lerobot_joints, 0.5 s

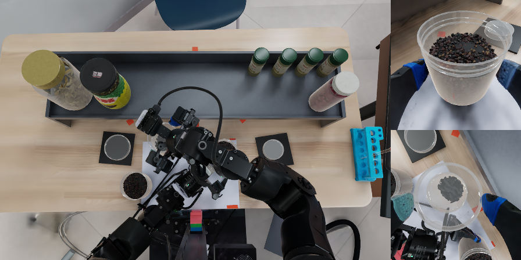R joints 38 11 -60 94 36 -3 -74, 277 79 171, 25 44 -86, 86 -52 -1, 78. L joints -1 -7 48 54 -3 -5 -28, 238 -79 55, 61 -76 -23, -78 -63 0, 77. Camera 153 -7 848, 20 0 -98, -3 -100 -1
{"right_j1.pos": 38.1, "right_j2.pos": 10.6, "right_j3.pos": -60.0, "right_j4.pos": 94.3, "right_j5.pos": 36.1, "right_j6.pos": -2.6, "right_j7.pos": -74.3, "right_grip.pos": 83, "left_j1.pos": -1.3, "left_j2.pos": -7.1, "left_j3.pos": 47.8, "left_j4.pos": 53.9, "left_j5.pos": -3.0, "left_j6.pos": -5.3, "left_j7.pos": -28.2, "left_grip.pos": 81}

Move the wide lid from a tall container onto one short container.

{"right_j1.pos": 45.5, "right_j2.pos": 23.5, "right_j3.pos": -56.4, "right_j4.pos": 98.1, "right_j5.pos": 50.2, "right_j6.pos": 9.4, "right_j7.pos": -73.8, "right_grip.pos": 68, "left_j1.pos": 2.2, "left_j2.pos": -16.5, "left_j3.pos": 50.7, "left_j4.pos": 69.0, "left_j5.pos": -1.7, "left_j6.pos": -11.7, "left_j7.pos": -24.4, "left_grip.pos": 66}
